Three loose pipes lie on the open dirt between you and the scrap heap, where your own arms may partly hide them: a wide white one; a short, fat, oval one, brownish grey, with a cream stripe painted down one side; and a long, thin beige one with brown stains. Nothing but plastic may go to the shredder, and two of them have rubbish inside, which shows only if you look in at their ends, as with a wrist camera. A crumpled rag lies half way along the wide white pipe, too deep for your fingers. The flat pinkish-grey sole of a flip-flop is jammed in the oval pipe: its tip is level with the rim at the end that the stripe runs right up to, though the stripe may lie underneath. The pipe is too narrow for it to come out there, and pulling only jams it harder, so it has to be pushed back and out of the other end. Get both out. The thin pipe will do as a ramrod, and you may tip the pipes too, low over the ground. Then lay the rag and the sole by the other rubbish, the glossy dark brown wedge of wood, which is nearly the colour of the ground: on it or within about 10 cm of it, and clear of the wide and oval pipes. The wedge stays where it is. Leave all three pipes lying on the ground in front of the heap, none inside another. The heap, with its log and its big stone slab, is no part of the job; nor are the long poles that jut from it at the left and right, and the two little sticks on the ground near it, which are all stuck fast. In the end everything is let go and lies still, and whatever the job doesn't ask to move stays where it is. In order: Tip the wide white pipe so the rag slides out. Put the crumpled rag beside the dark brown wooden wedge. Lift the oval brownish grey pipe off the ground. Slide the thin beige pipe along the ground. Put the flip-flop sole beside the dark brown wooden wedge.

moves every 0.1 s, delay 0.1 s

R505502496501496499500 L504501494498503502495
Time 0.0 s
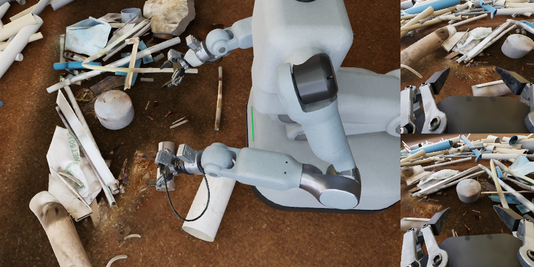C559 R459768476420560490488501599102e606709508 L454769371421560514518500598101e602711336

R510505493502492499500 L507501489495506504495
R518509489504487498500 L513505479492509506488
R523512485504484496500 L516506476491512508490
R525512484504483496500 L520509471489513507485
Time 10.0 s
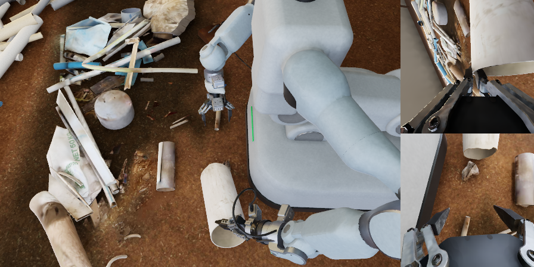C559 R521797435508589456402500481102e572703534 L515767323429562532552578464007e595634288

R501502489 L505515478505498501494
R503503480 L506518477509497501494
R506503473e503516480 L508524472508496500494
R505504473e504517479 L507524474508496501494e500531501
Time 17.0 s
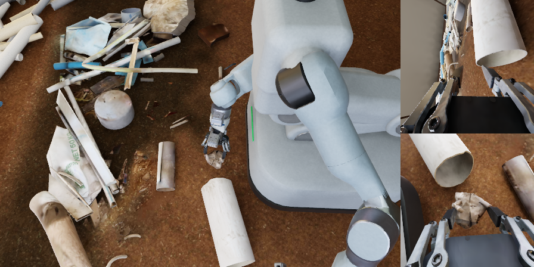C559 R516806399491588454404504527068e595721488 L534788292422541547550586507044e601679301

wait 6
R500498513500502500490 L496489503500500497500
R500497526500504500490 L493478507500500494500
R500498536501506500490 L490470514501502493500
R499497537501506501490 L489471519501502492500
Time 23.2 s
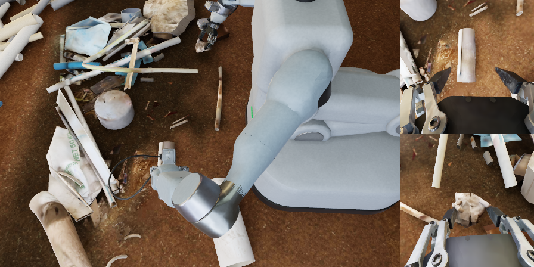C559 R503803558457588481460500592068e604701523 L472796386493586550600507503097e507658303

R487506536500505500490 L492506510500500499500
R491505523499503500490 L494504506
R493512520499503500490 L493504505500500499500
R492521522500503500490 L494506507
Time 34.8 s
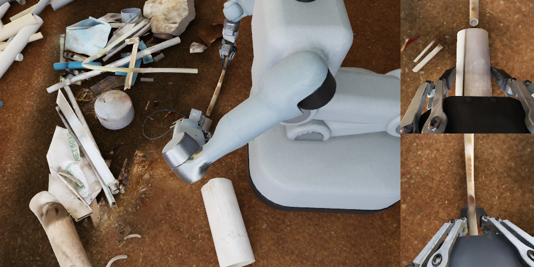C559 R534822538491594467403500525018e601689536 L503823442516587547595500469073e495691344

hold
R496500495
R493500490
R492500487
R494500488
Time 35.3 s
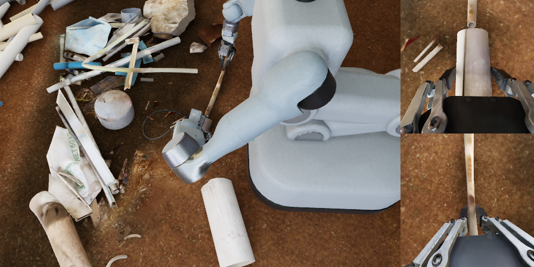C559 R533822536491594467403499526018e601690536 L503823442516587547595500469073e495691344

R496500491
R498501493
R498501493
R498500491
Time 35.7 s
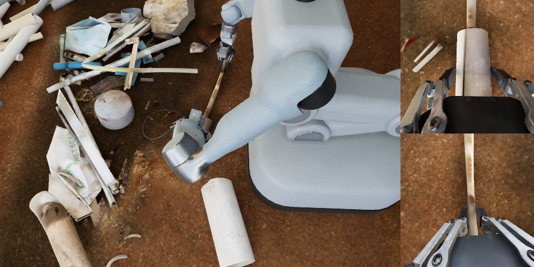C559 R531822534491594467403500526018e602690535 L503823442516587547595500469073e495691344

R497500490
R497500489
R498501489
R498500491
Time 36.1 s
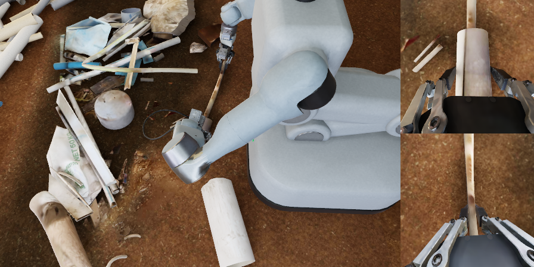C559 R531822531491594467403500526018e602691534 L503823442516587547595500469073e495691344

R498500492
R497500492
R499501494
R499501496
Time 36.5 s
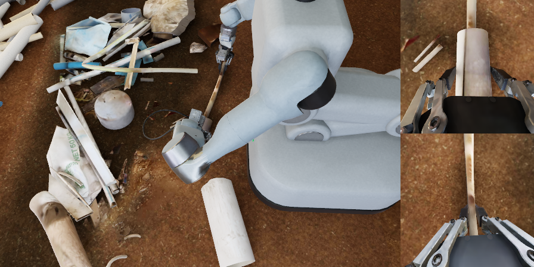C559 R530822529491594467403500526018e602691534 L503823442516587547595500469073e495691344

R500500498
R500500498
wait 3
R499500496501499500490
R498500493
R497500490501500499490
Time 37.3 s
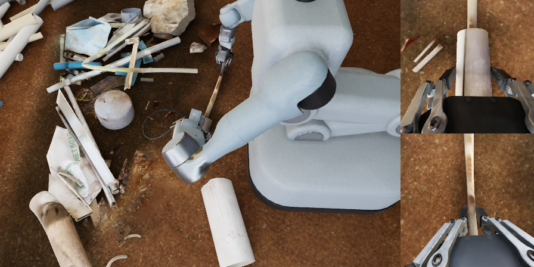C559 R529822528491594468403499525018e602692534 L503823442516587547595500469073e495691344

R498501489
R496500487
R495500485
R494499483
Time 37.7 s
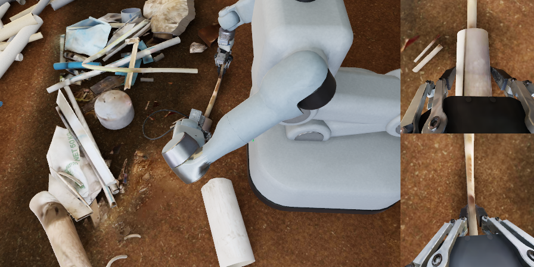C559 R528823524492595469403500525018e602692533 L503823442516587547595500469073e495691344

R494499482
R493499479
R493499478
R493499482
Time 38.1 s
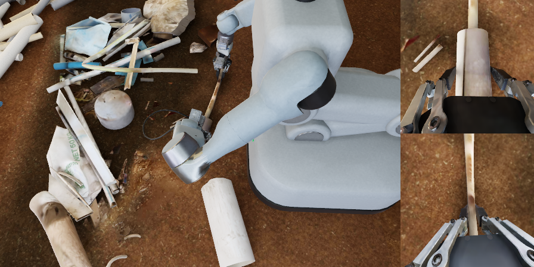C559 R527823517492595469403500525018e603694531 L503823442516587547595500469073e495691344

R493499482
R493499481
R493499483
R492499482
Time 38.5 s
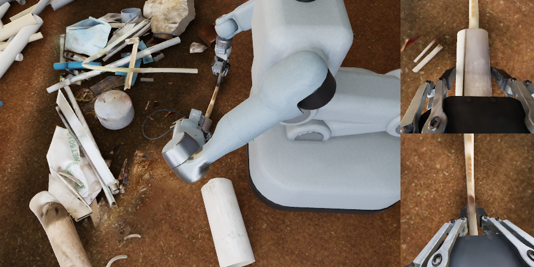C559 R525823511492595469403500525018e603696529 L503823442516587547595500469073e495691344

R492500481
R491499477
R490499474
R489499472
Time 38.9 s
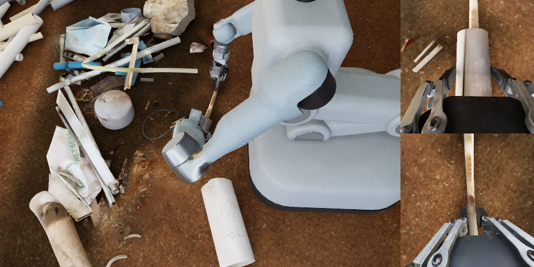C559 R522823503492595469403500525018e602698527 L503823442516587547595500469073e495691344

R490499472e495506496
R490499472e495506497
R490499473
R489499473
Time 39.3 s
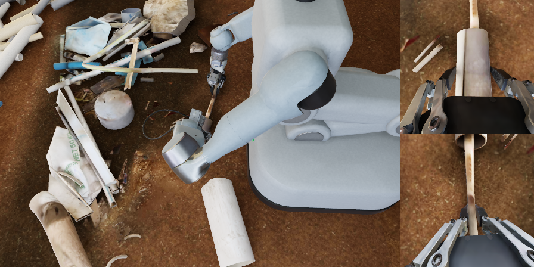C559 R519823492492595469403501525018e600702525 L503823442516587547595500469073e495691344

R490499473
R490498473
R490499473
R490499474
